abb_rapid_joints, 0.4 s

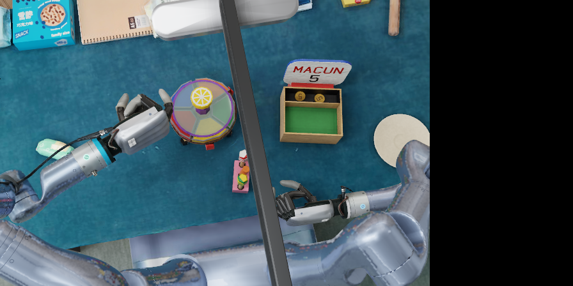R joints 32 -95 -31 -55 -134 99 -94, 196 -139 104, 81 44 -39, -49 87 -3, 18, tips -9 104 114, -23 118 144, -29 85 92, -45 83 82, -60 78 70. L joints -63 -40 14 -120 105 71 75, 375 130 334, 86 -1 -51, -1 -100 1, 61, tips -1 84 128, 14 134 146, 19 66 66, 34 65 59, 50 71 53. Camera -5 43 1221, 28 -4 -96, -15 -99 0
T_ROB_R: MoveAbsJ [32.4,-95.3,-30.8,-54.8,-134.4,99.2,-94.0], vmax, fine, tool0;
T_ROB_R: g_MoveTo 18.4;
T_ROB_R: Set_thumb [-8.7,103.9,113.8];
T_ROB_R: Set_index [-22.9,117.6,144.0];
T_ROB_R: Set_middle [-29.5,84.8,92.0];
T_ROB_R: Set_ring [-45.0,82.8,82.1];
T_ROB_R: Set_little [-60.0,77.9,70.3];
T_ROB_L: MoveAbsJ [-62.6,-40.2,14.0,-119.5,105.5,71.2,75.3], vmax, fine, tool0;
T_ROB_L: g_MoveTo 61.4;
T_ROB_L: Set_thumb [-0.6,84.0,127.5];
T_ROB_L: Set_index [14.4,134.4,146.3];
T_ROB_L: Set_middle [18.7,65.5,66.3];
T_ROB_L: Set_ring [33.8,65.5,59.1];
T_ROB_L: Set_little [49.9,71.2,53.2];

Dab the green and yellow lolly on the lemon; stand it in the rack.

T_ROB_R: MoveAbsJ [27.8,-90.5,-31.9,-49.6,-136.2,108.3,-93.0], vmax, fine, tool0;
T_ROB_R: g_MoveTo 25.3;
T_ROB_R: Set_thumb [-8.6,104.0,113.4];
T_ROB_R: Set_index [-22.9,117.1,143.8];
T_ROB_R: Set_middle [-29.5,84.8,92.1];
T_ROB_L: g_MoveTo 64.9;
T_ROB_L: Set_thumb [-0.7,84.8,126.7];
T_ROB_L: Set_index [14.5,133.9,146.3];
